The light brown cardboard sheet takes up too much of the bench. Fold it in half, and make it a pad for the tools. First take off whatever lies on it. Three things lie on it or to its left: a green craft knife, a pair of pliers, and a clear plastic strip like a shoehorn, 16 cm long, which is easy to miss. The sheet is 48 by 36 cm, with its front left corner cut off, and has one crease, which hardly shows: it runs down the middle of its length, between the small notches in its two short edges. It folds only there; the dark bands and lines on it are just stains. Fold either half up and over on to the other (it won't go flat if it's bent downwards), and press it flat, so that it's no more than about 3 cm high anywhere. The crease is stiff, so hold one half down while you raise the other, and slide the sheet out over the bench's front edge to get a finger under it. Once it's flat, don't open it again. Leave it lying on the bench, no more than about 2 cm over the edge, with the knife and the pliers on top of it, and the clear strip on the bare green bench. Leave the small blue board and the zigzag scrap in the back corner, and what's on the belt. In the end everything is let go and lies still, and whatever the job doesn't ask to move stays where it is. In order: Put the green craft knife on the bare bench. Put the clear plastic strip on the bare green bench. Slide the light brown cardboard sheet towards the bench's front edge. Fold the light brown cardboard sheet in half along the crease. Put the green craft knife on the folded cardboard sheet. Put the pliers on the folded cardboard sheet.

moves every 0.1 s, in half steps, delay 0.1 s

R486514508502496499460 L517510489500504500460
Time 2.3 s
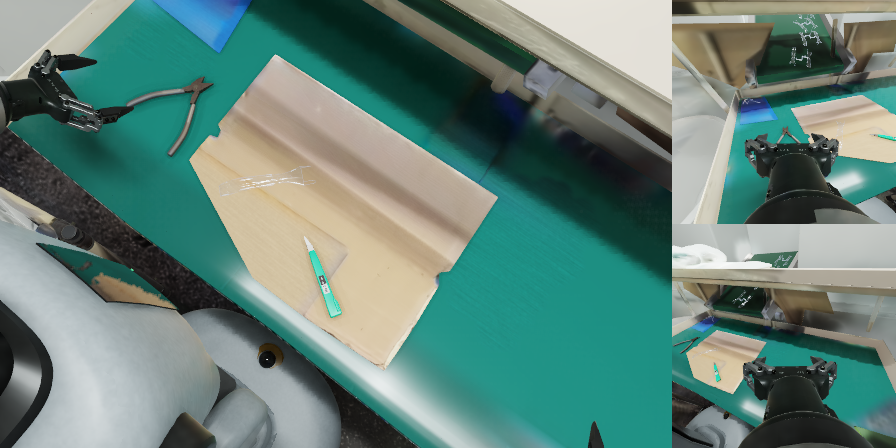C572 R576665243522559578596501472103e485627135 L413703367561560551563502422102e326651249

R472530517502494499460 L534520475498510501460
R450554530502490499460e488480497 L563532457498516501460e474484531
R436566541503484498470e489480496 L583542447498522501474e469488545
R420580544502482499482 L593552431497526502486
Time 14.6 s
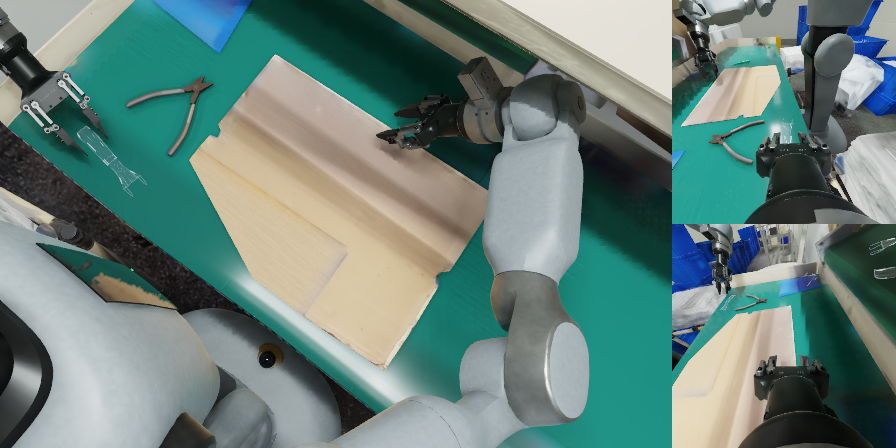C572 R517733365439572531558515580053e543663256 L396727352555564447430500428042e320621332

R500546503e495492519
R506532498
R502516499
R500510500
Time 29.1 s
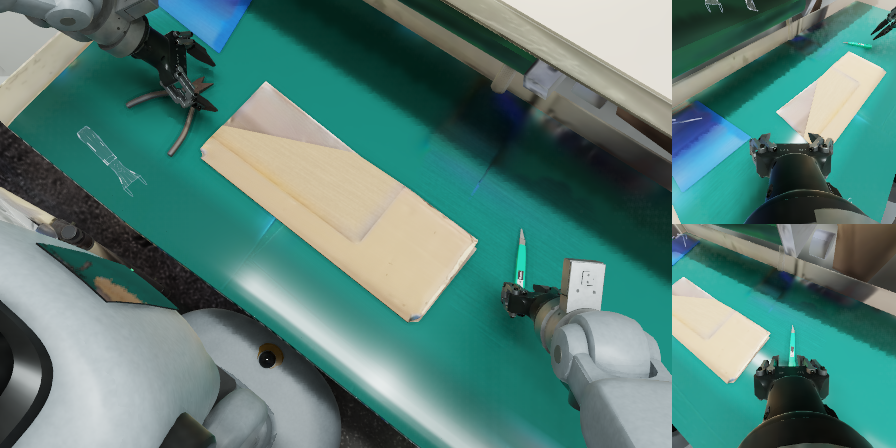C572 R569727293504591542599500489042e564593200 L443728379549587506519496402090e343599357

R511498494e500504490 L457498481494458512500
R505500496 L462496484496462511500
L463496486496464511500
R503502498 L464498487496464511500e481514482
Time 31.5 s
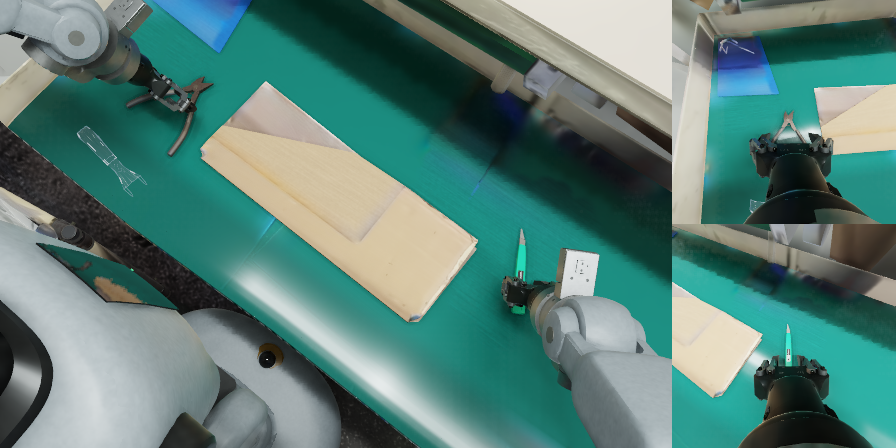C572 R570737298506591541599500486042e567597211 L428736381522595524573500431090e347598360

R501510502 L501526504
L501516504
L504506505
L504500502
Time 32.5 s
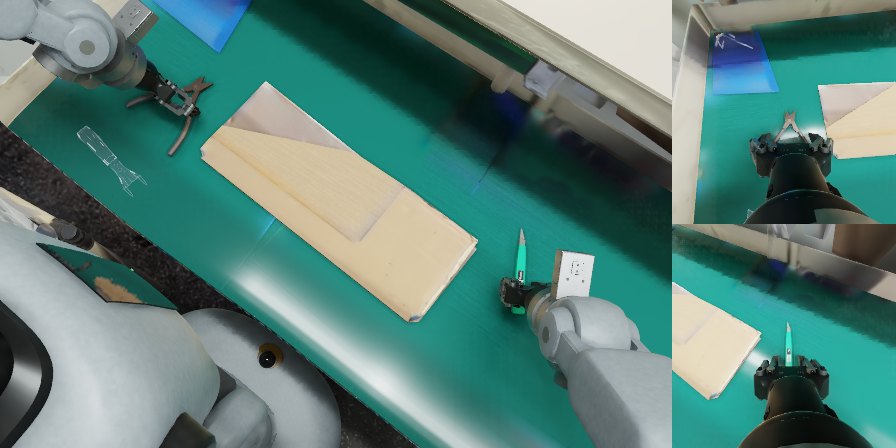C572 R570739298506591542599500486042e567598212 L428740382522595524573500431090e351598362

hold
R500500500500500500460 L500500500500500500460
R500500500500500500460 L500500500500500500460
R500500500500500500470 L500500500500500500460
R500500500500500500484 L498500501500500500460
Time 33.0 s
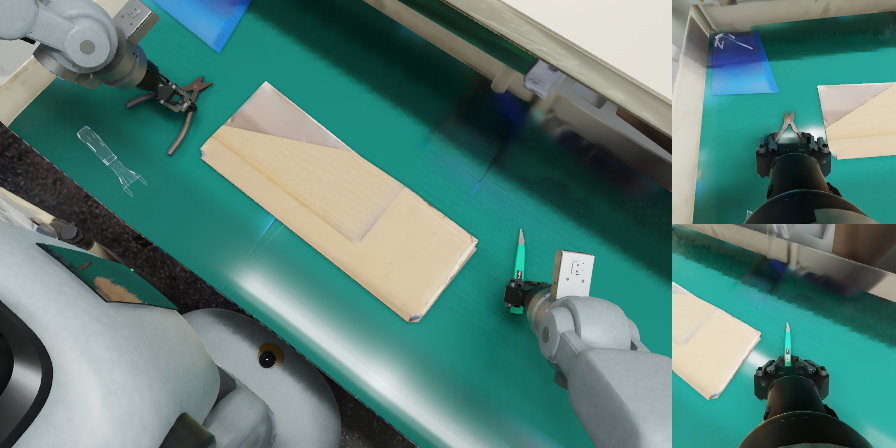C572 R571739298506591542599500486017e567598212 L428740382522595523573500431050e351598362

R500500500500500500484 L497500500498500501460
R500500500500500500484 L497500500498500501464
L498500501500500500473
L498500501500500500473
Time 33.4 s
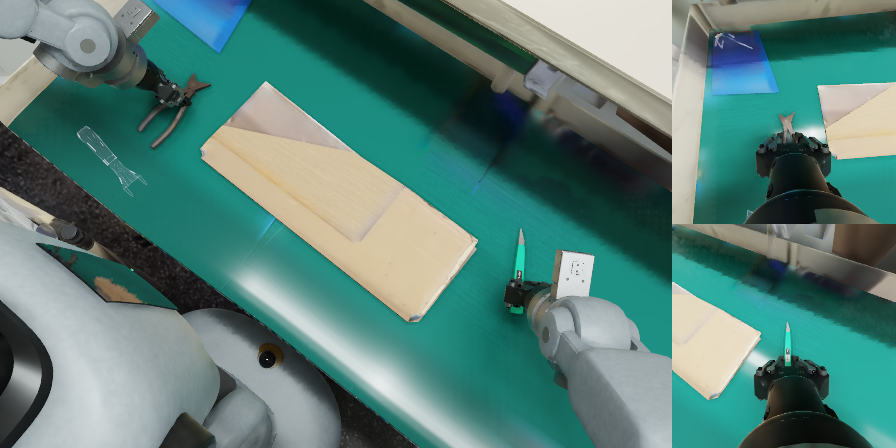C572 R571739298506591542599500486017e567598212 L428740382522595523573500431029e351598362

R500484500 L500500500500500500473
R500468500
R491452505
R484444505
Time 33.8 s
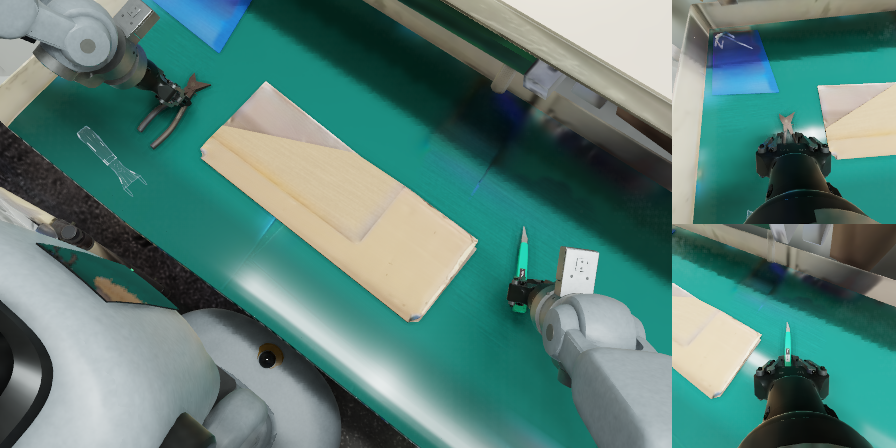C572 R571733298506591541599499486017e567596210 L428740382522595523573500431029e351598362

R479452506 L500484500
R481466505 L500468500
R486484501 L511452494
R494494499 L517444489
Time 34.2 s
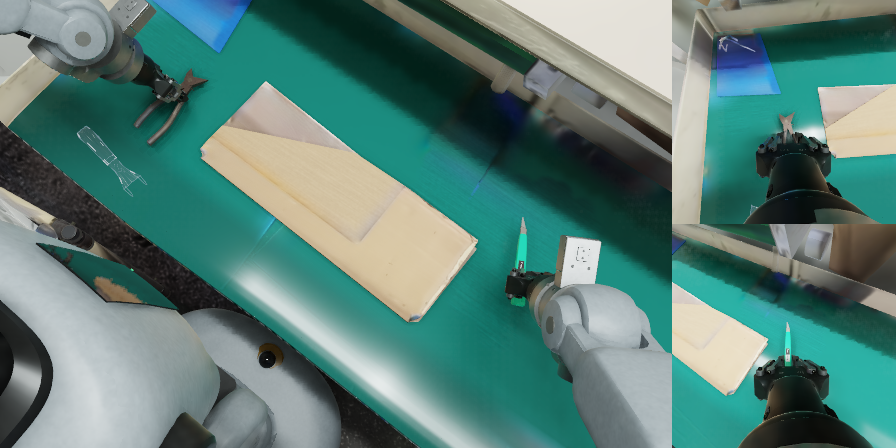C572 R567726300506591542599499486017e565593206 L427734382521595523573501432029e348597360

L520454487
L520468487
L511484488
L508494494
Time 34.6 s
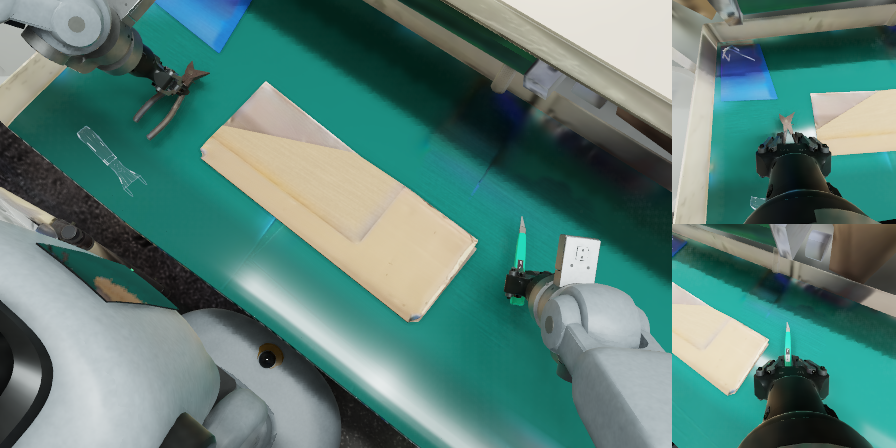C572 R567726300506591542599499486017e565593206 L430728380521595523573500432029e345596358

L504498499
L504498499
L504498499
L504498499
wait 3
R477500506500492500490 L517498489500510500490
R456500512500482500490 L532498479500520500490
R418498522500468500490 L558498464500536500490
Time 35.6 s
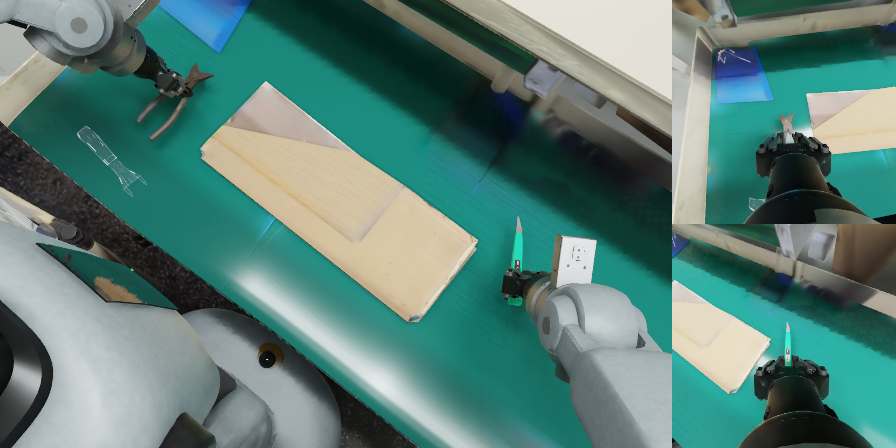C572 R563726300504591542600499492017e565592208 L434727378524595522568500427029e349594360

R394500528500460500490 L574500451500546500490
R374500531500454503490 L584498445500552500490
R373498533500452503490 L583498444501554502490
R371498534500452500490e502504567 L586498447501554502490
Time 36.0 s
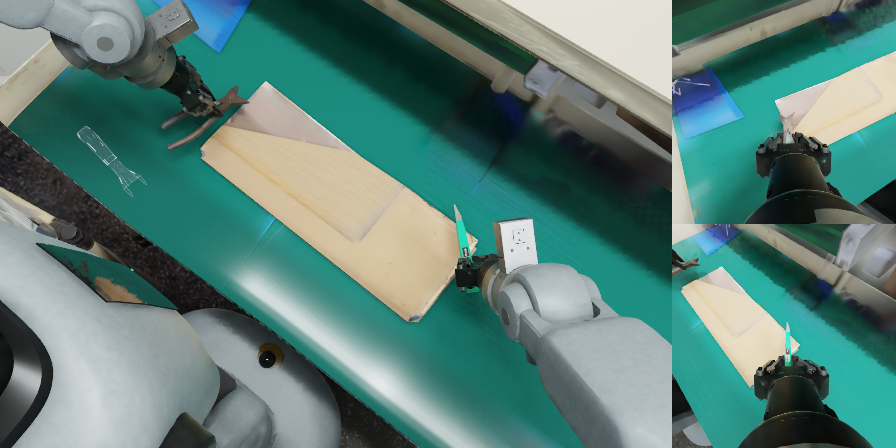C572 R541726306491591541597499523017e566590219 L451727367530595512536500407029e365589366

R371498534500452500490e499508572 L586498447500552500490
R377502529500456503490 L587498449500552500490
R392504528500458500490 L585500450501552502490e611480508
R427520517500472500490 L583502454503550500490e612482503
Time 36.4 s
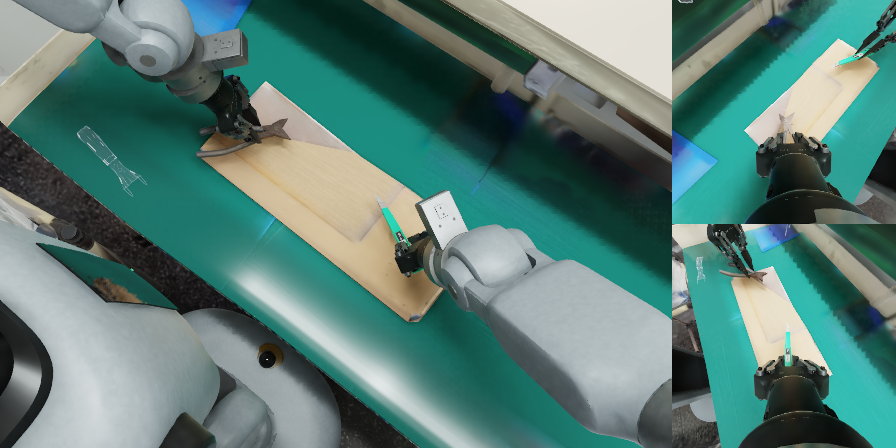C572 R517726312479591536585499553017e565591232 L469726354531595499497500400029e386586370

R458532511500486503490 L582504458502548499490
R485544504 L556516474500532500490
R497546505 L534526491502516499490
R500540503e504536512 L512542498500506500490
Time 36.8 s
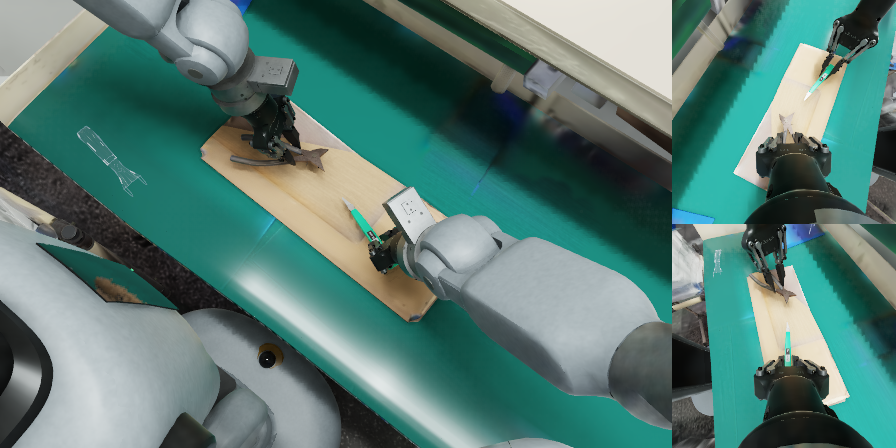C572 R512733313475591534581500558017e565595241 L481729347531595492473500404029e403586370

R500532503e503530507 L504548499
R500516503 L499540506
R501504504 L499530506
R501500504 L501516507
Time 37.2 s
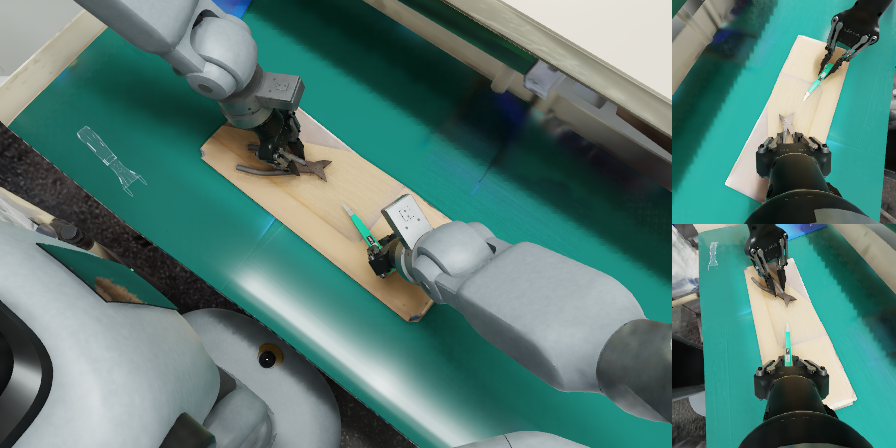C572 R512737313475591534581500558017e565599242 L481737347531595491472500404029e407591371

R501500504 L498506504
R501500504 L499500506
L499500506
L499500506
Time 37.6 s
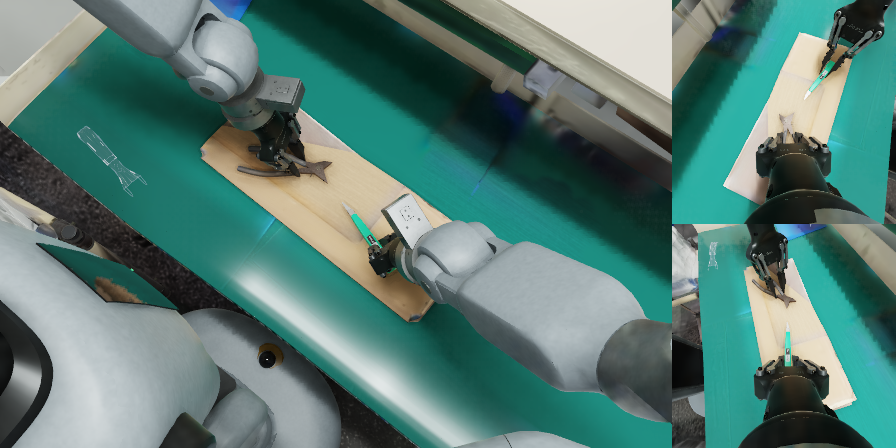C572 R512737314475591534581500558017e565599242 L481738347531595490472499404029e407592371

L499500506
hold
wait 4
R499500498500500500523 L500500500500500500526
R500500500500500500523 L500500500500500500526
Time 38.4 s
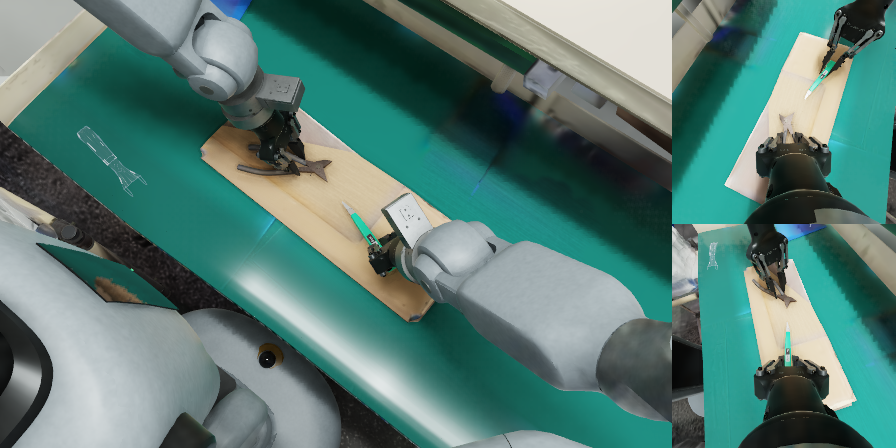C572 R512737314475591534581500558019e565599242 L481738347531595491472500404031e407592371

R500500500500500500519 L500500500500500500522
R499498498500500500506 L500500500500500500507
R499474498 L499474498
R499450498 L497450500
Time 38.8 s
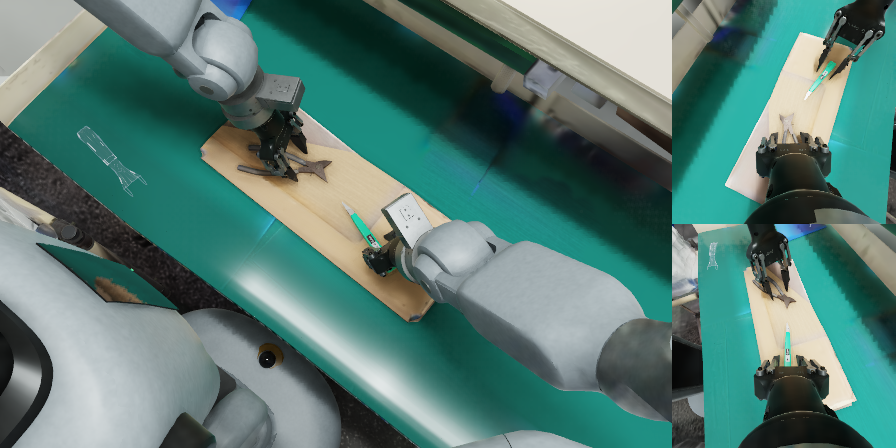C572 R512736314475591534581500558038e565598241 L481737348531595491472500404053e406591371

R498430481 L478430497
R496422463 L459422494
R494440454 L454440493
R495458458 L460460491
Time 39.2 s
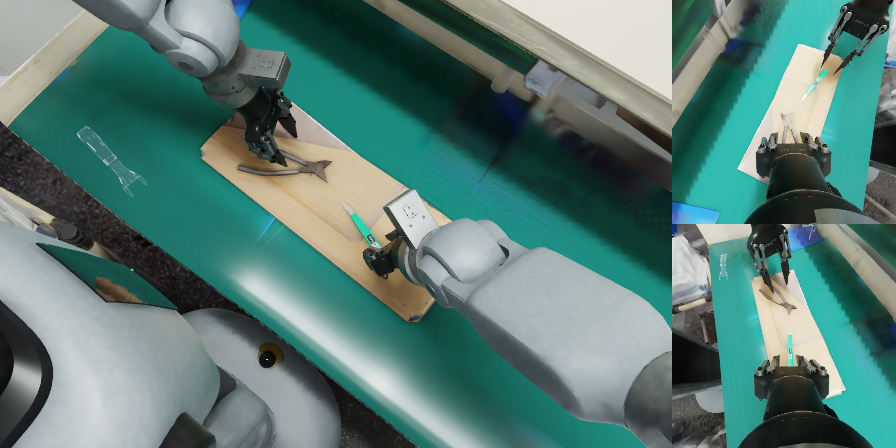C572 R511723309476591535581500558038e565590233 L477723349531595492472501404053e398582369

R496480473 L473484491e487474490
R498492491 L491494495e505484493
L496500495
L498502497
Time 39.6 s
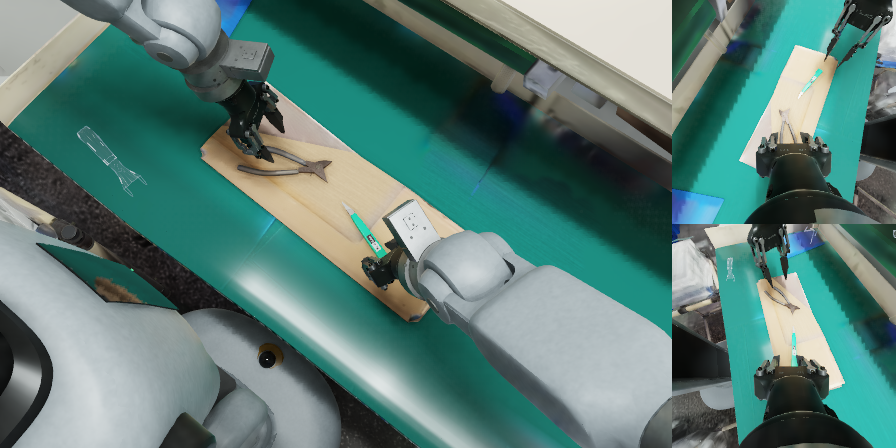C572 R511720305475591535581500558038e565587227 L473719348531595491472500404053e393577368

L498502497
L498502497
hold
hold
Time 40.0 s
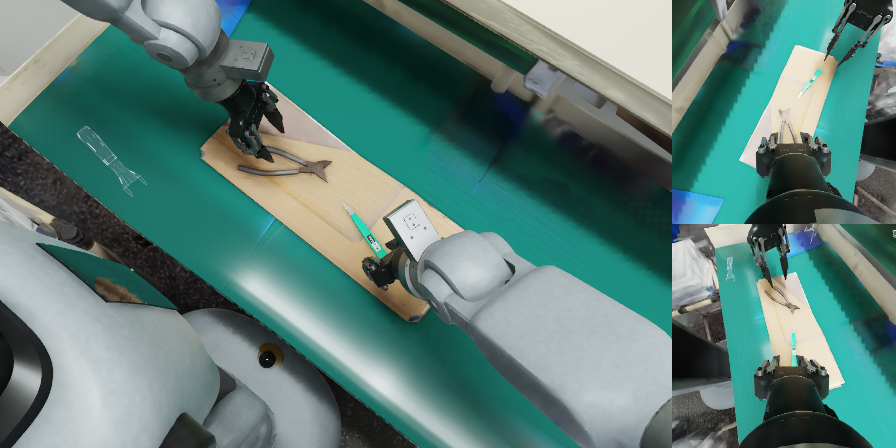C572 R511720305475591534581500558038e565587227 L473719348531595491472500404053e393577368

hold
hold
hold
hold
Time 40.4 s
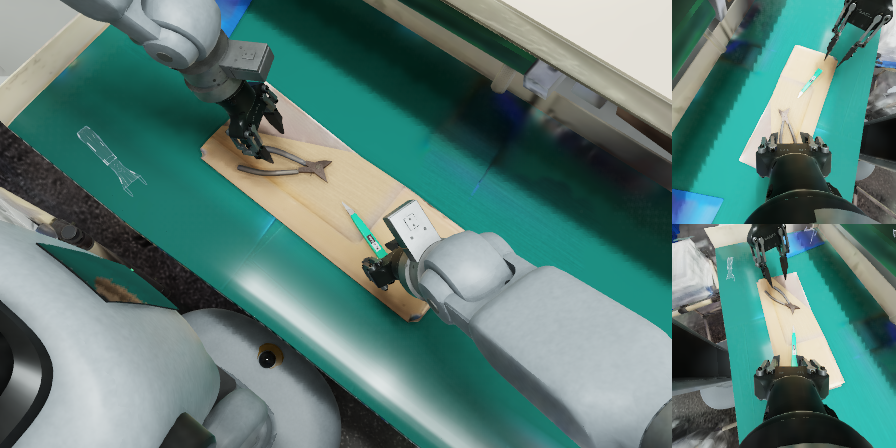C572 R511720305475591534581500558038e565587227 L473719348531595491472500404053e393577368

hold
hold
hold
hold
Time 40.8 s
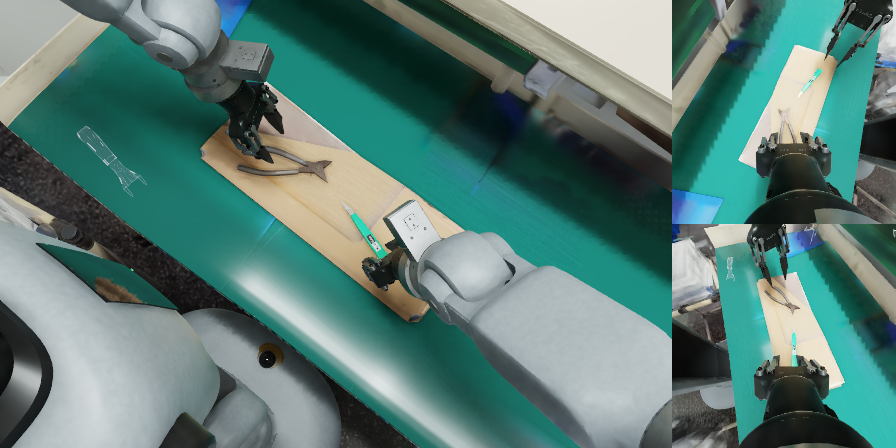C572 R511720305475591534581500558038e565587227 L473720348531595491472500404053e393577368

done
